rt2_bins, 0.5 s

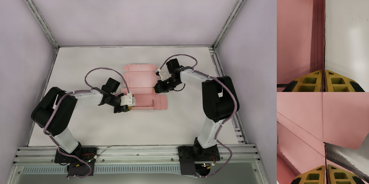R 344 -114 50, 7 56 -83, 35 -79 -50, 1. L 247 42 28, -2 -67 -75, -100 2 1, 1. Camera -112 -3 852, 49 -1 -87, -1 -100 0

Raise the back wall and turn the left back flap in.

0 121 127 128 133 76 137 255 128 128 128 128 128 128 255
